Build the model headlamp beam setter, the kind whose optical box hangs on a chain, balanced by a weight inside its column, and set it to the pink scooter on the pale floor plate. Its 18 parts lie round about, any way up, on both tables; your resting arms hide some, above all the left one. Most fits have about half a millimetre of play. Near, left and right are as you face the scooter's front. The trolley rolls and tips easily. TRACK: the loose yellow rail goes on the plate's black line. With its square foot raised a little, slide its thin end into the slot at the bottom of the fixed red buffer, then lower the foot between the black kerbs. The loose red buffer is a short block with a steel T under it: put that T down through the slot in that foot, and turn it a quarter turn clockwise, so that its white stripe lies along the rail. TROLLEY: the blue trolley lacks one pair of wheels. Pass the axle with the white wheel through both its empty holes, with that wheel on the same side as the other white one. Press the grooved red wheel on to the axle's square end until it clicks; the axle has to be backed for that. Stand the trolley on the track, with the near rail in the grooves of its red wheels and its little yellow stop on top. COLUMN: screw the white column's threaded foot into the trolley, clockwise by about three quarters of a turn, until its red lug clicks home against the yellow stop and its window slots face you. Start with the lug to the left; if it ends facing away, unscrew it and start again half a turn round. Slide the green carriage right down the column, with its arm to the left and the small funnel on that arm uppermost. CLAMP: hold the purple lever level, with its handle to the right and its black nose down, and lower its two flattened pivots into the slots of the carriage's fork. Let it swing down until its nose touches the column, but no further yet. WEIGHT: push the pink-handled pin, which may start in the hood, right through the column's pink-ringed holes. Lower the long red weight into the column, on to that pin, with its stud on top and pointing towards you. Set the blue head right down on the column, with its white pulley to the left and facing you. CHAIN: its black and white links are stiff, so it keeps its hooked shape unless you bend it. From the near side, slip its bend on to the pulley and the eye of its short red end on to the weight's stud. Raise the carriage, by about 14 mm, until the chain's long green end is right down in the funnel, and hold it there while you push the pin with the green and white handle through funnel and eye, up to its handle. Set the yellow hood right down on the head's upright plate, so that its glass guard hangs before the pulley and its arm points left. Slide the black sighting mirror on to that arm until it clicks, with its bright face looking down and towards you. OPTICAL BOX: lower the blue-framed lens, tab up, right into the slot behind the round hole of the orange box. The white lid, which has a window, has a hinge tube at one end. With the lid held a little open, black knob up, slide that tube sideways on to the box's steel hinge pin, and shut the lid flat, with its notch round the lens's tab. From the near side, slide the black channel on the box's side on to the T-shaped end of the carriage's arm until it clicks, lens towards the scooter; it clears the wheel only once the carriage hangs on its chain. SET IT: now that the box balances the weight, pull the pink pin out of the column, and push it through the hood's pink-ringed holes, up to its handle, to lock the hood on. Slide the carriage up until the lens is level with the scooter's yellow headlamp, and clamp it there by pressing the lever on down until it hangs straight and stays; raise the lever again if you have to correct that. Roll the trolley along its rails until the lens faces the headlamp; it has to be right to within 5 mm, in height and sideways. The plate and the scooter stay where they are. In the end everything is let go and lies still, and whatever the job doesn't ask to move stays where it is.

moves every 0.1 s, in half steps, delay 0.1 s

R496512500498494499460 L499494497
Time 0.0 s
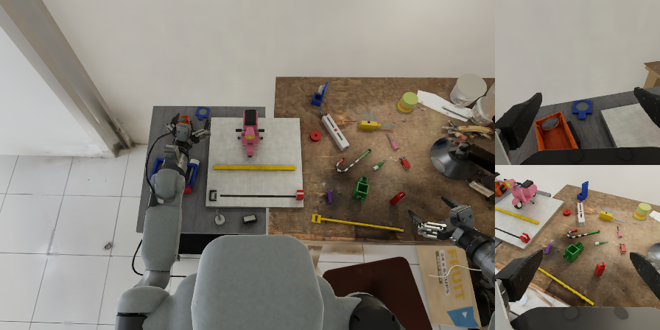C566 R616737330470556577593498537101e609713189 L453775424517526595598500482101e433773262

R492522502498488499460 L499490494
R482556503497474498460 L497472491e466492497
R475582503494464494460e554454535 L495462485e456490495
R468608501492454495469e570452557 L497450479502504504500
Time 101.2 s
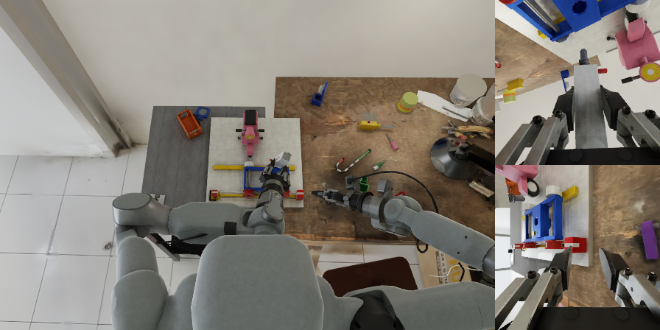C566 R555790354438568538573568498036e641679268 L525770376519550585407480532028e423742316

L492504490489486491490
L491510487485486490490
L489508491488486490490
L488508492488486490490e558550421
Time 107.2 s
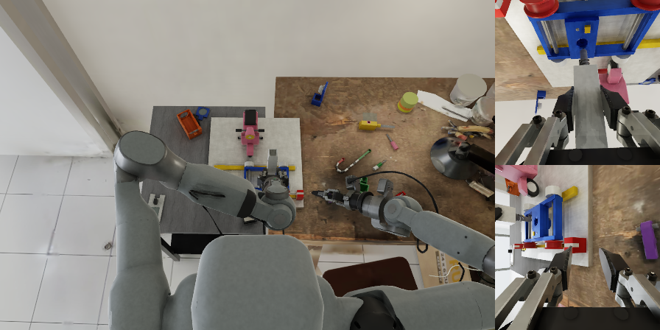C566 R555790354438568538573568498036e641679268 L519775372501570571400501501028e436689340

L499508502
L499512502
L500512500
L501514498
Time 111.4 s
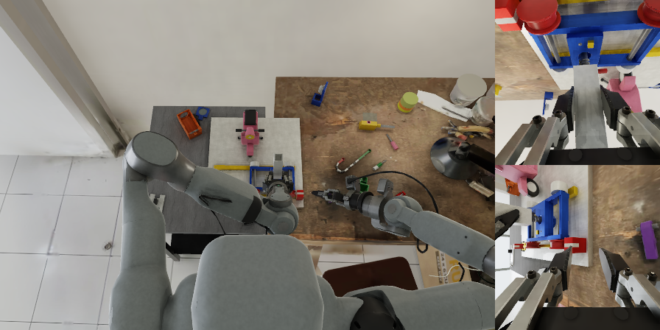C566 R555790354438568538573568498036e641679268 L524780371505568573400503504028e440691341

hold
hold
hold
hold
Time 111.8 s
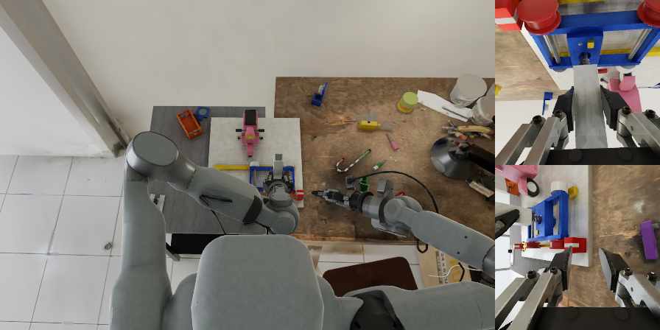C566 R555790354438568538573568498036e641679268 L524780371505568573400503504028e441691341

hold
L498504499
L498508496
L498512496
L497518498e492522497
L500500500
L500500500500500500490
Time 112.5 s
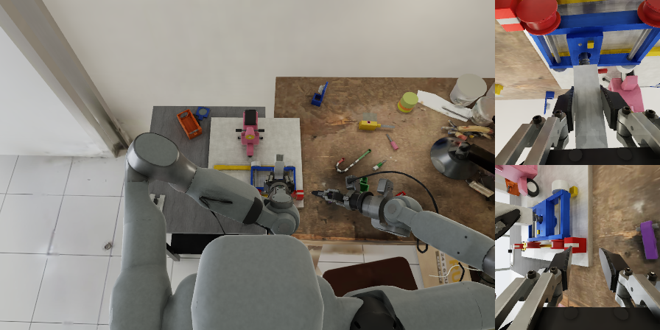C566 R555790354438568538573568498036e641679268 L525780371505567574400503504028e441692341

hold
hold
hold
L498498499
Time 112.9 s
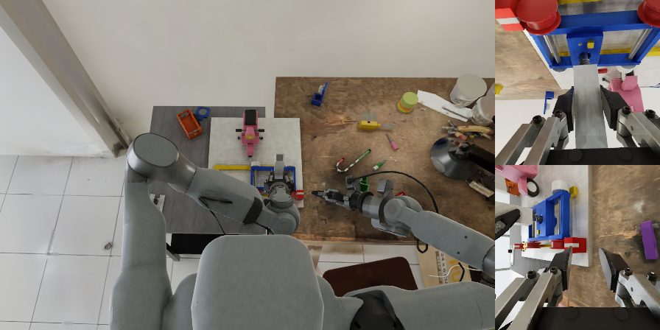C566 R555790354438568538573568498036e641679268 L524780371505567574400503504028e441693341

L498496499
L500494500
L500490500
L500492500
L501496498
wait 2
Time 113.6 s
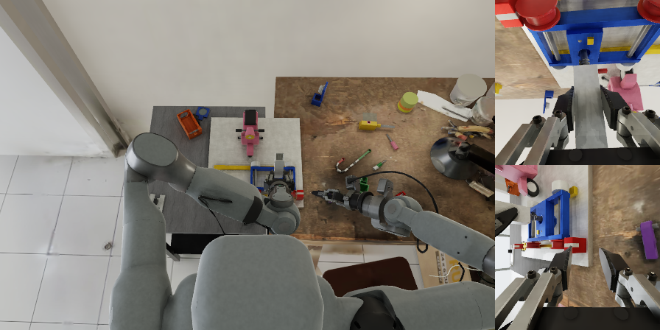C566 R555790354438568538573568498036e641679268 L524779371505567574400503504028e441692341

hold
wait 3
L499500502498498503490
L499504502494498506490
L502508504495498504490
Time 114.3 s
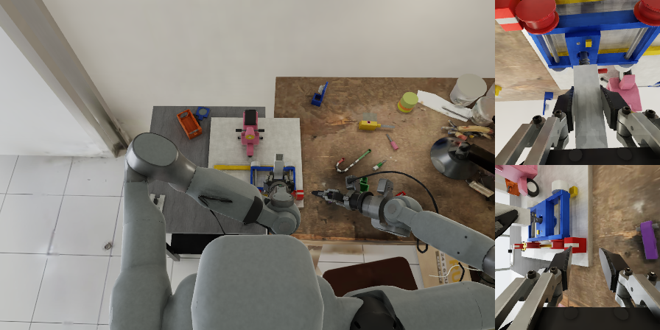C566 R555790354438568538573568498036e641679268 L524779371503569573400501503028e441692341

L501512503
L500516500
L500518500
L500518500
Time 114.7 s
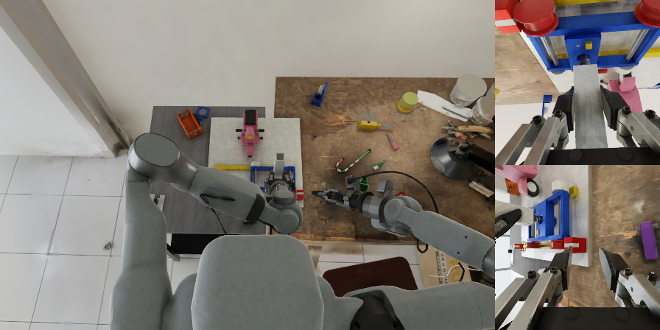C566 R555790354438568538573568498036e641679268 L524781371503569572400501503028e442693341

L500518500e511502502
L500516500e509502501
L500512500
L500508500
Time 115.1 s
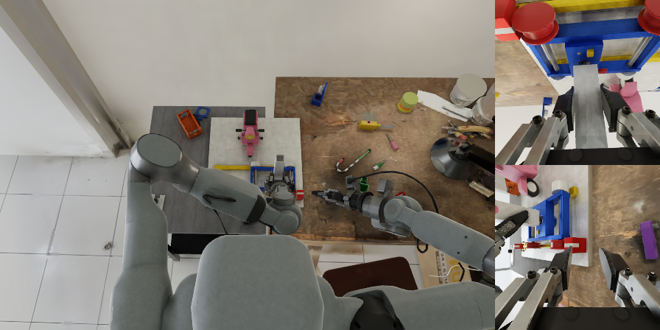C566 R555790354438568538573568498036e641679268 L524783371503569572400501503028e442694341

L500506500
L498504499
L498504499
L498504499
L498504499
L498504499
hold
L500504500499512502490
L500504500499526502490
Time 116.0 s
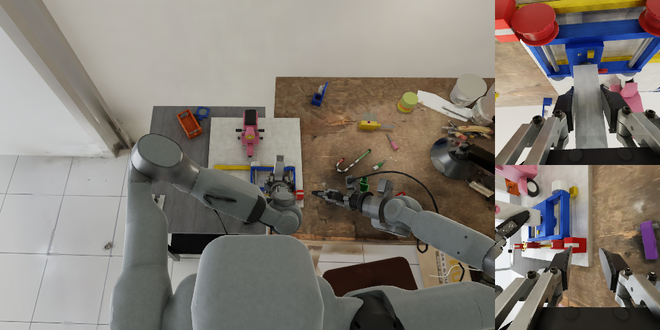C566 R555790354438568538573568498036e641679268 L525784371504569572400501504028e441693341

L498504499500534500490
L498504499500536500490
L498504499500536500490
L498502499500536500490
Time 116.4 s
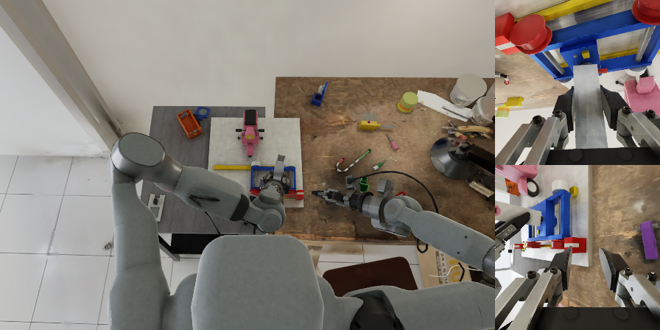C566 R555790354438568538573568498036e641679268 L525784371520569569404500528028e431689339

L498502499499536502490
L498504499499536502490e439484480
L498502499500536500490e440486478
L498502499498536499490
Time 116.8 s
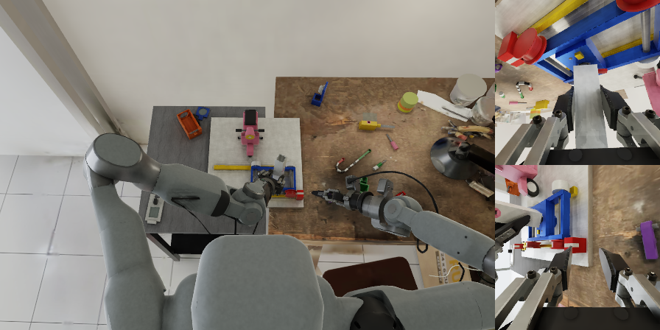C566 R555790354438568538573568498036e641679268 L526784371537569562415500552028e420685336

L498502499500536500490
L498502499500534500490
L498502499500534500490
L498502499500536500490
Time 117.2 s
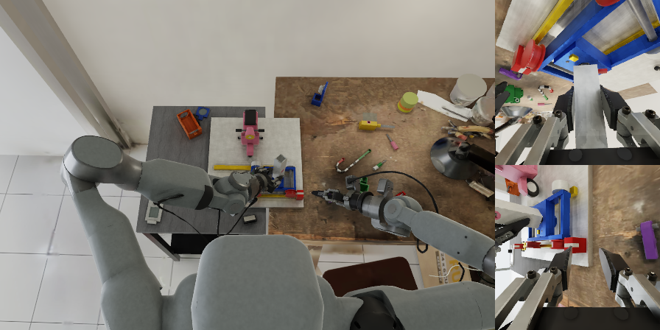C566 R555790354438568538573568498036e641679268 L526784371552569550431500572028e412680332

L498502499499536502490
L498502499499536502490
L498502499500536500490
L498502499500534500490
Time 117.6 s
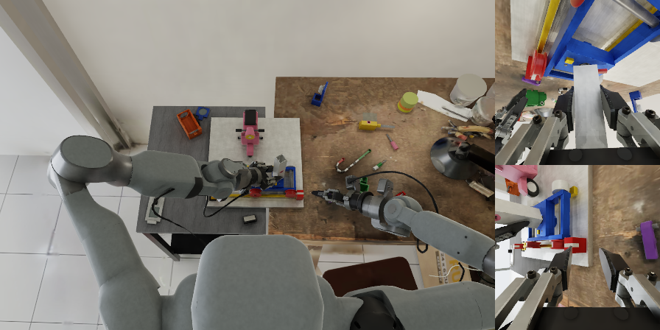C566 R555790354438568538573568498036e641679268 L526784370565569532456499590028e409675329

L498502499499534502490
L498502499499536502490
L499502502500536500490e508500505
L498502503500534500490e512504508
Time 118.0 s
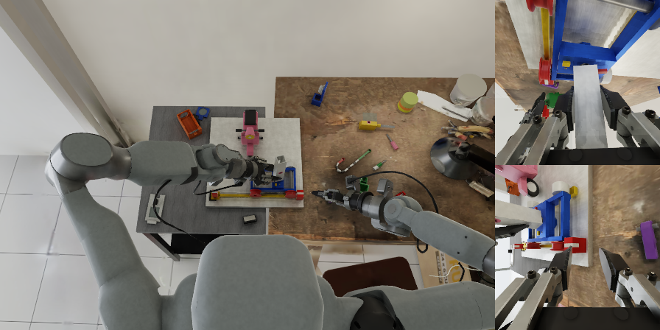C566 R555790354438568538573568498036e641679268 L526784369571569514481500598028e410673330

L500502504500534500490
L500502504500534500490
L500502504500534500490
L500502504502536501490
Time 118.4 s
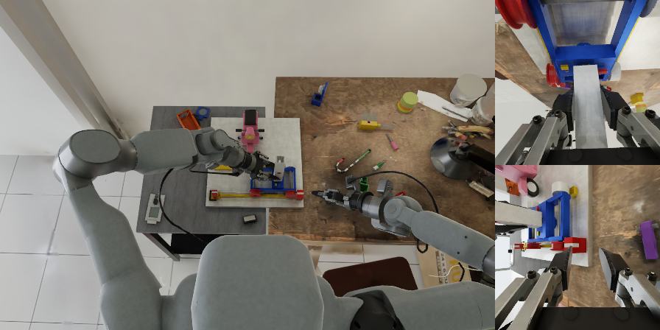C566 R555790354438568538573568498036e641679268 L526784368572569495506500600028e414673332

L500502504502536501490
L500502504500534500490
L500502504500534500490
L500502504500536500490
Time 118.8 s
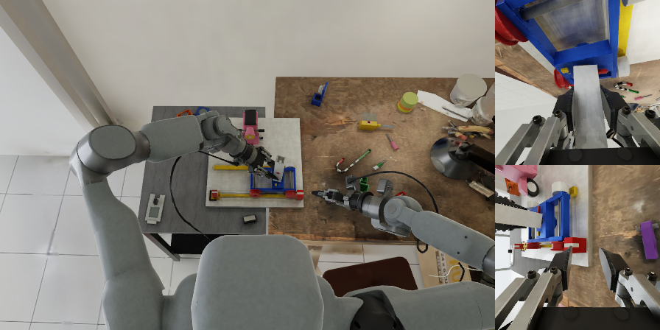C566 R555790354438568538573568498036e641679268 L525784368569569479529500596028e421675335

L501502503500534500490
L502502504502532501490
L502502504502518501490e521526509
L501502506e502518501
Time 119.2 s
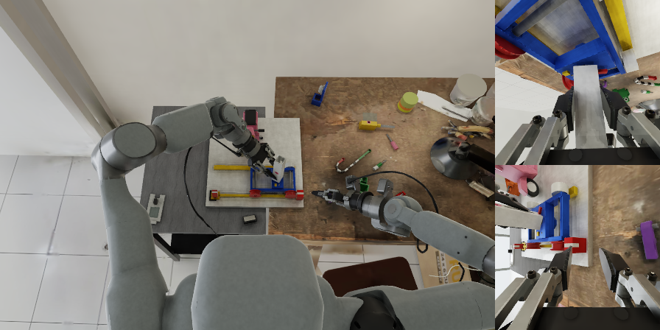C566 R555790354438568538573568498036e641679268 L525785368561570463552500585028e430679338

L502500504
hold
hold
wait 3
R500500500500500500514 L501500503500500500514
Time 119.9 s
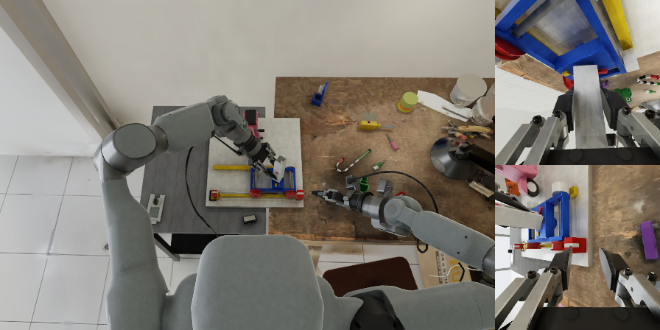C566 R555790354438568538573568498036e641679268 L525785368561570463552500586028e430681338

R500500500500500500514 L501500503500500500509
R501498503501496498510 L498498503500500500507
R501496503500494496500 L496496502
R502484515505474474500 L482478510e480502494
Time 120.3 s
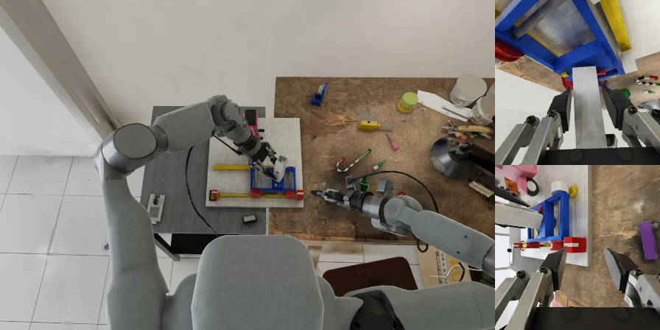C566 R555790354438569537574567499049e639676272 L525785368561570463552500586036e429681338

R502472530508458455500 L469462518e469494492
R500454548511444443500 L458446528
R502452549511438438500 L448438529
R502452549517436437500 L427424525
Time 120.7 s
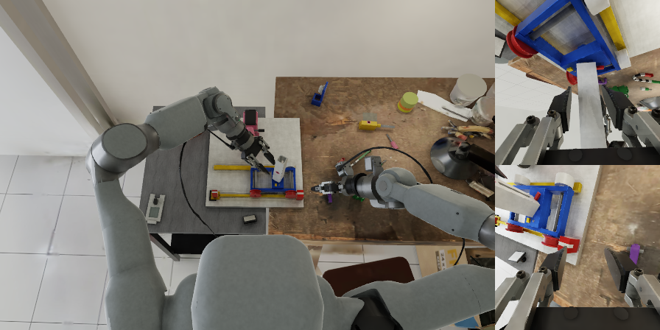C566 R556786359454586523588540527049e633664283 L518778371561570462552501585036e424679337

R500454545520438439500 L413416518
R493458533528436442500e396394566 L434436507
R488460530533434445500e392396550 L462462500
R491468518533434448500 L487484491
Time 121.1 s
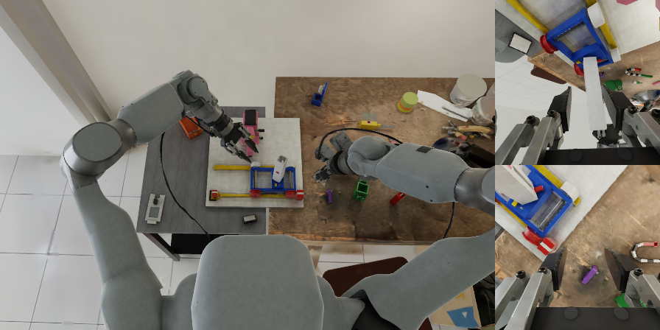C566 R556777368484596525573494568049e615644298 L504765375562570464551500586036e415672333

R492470516534434451500 L496494495
R486470510539434454500e423440510 L500498496
R483472508543432459500e429448507 L500498496
R486476500544432461500 L500498496
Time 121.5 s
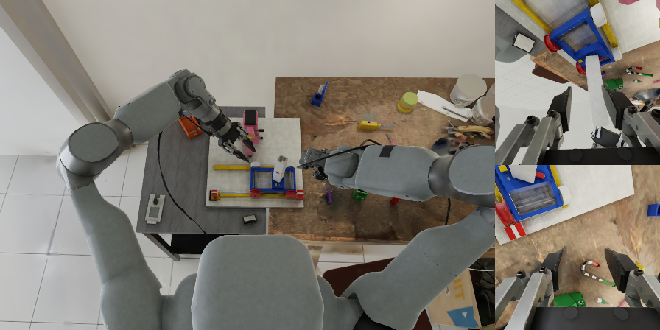C566 R553768375500585553517448583049e598631303 L503764375562570464551500586036e414672332

R488478500544434464500 L500498496
R486480496547434468500
R487484494547434471500
R490492489546434473500 Le507488500
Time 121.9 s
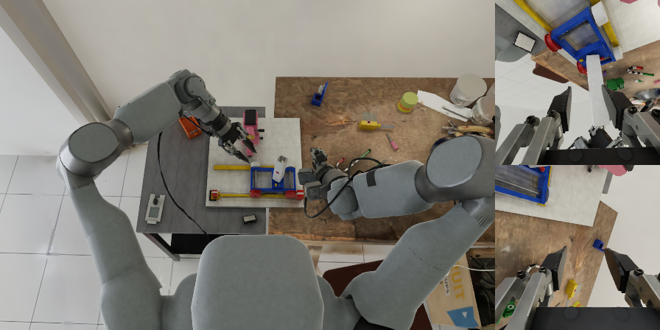C566 R549762377487564576471424559049e590628306 L503764374562570463552500586036e414671332

R493492493548434474500 Le507486500
R494494494548434474500
R497494498549436475500
R496492500548434476500
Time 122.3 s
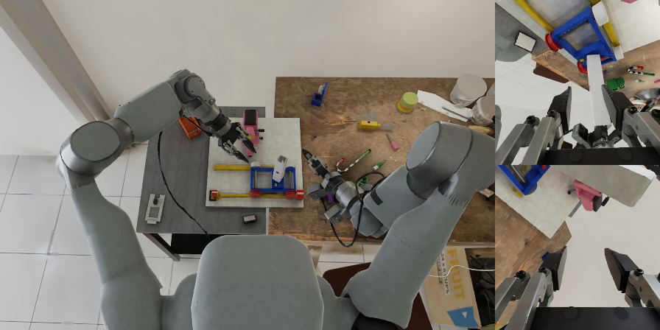C566 R543757376451535580439421498049e586637317 L503764374561570463552500586036e415670332

R494492501547432478500
R498494506537448483500
R503498507526466488500e531526501
R496496502521472490500e540516490
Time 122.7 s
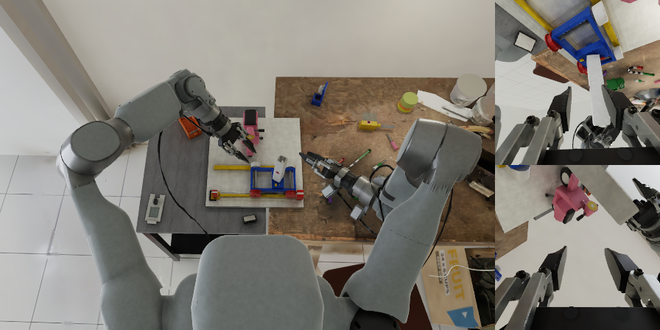C566 R541755375427524565440433457049e586645322 L503764374562570463552500586036e415670332

R497492508523474491500
R493490507523470491500
R493494503520470491500e559514474 Le507488500
R496490507520472491500e565512468 Le507488500
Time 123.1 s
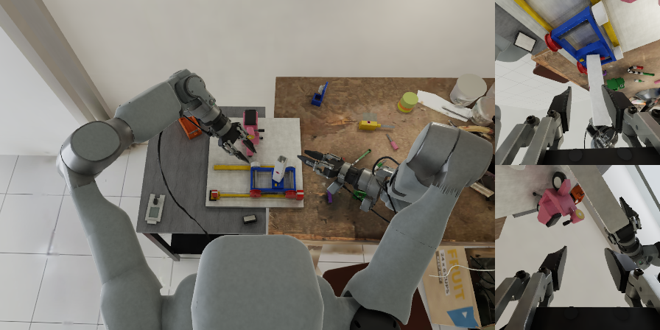C566 R539755374416521550448445435049e592647321 L503763374562569463552500586036e416670332

R494484510521474492500
R496488509515484495500
R501496506506496499500e512504493
hold
